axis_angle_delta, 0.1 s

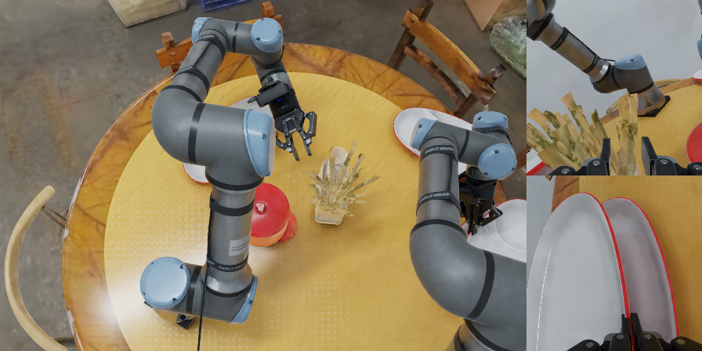R 526 -352 85, -54 -39 -75, 21 80 -56, 5. L 435 126 228, -66 -75 -8, -66 63 -41, 30. Camera -25 -24 1316, 31 18 -93, 50 -87 0

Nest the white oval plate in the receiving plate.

right position: -0.5 2.7 -1.2; rotation: 0.94 -0.19 -0.28 3.7; gripper: 0.0
left position: 0.0 0.0 0.0; rotation: 0.09 0.95 0.30 0.1; gripper: 3.0
